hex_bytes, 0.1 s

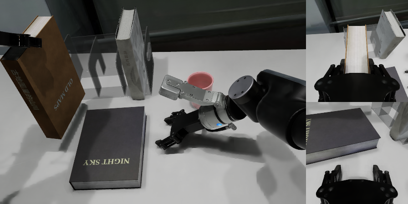R -67 658 528, -76 60 26, 32 0 95, 67. L -326 378 577, 18 67 72, 97 0 -24, 42. Camera 675, -11 71 69, 99 15 0

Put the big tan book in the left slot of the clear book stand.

8008008008008008000168688058A28407EB7D8FFF
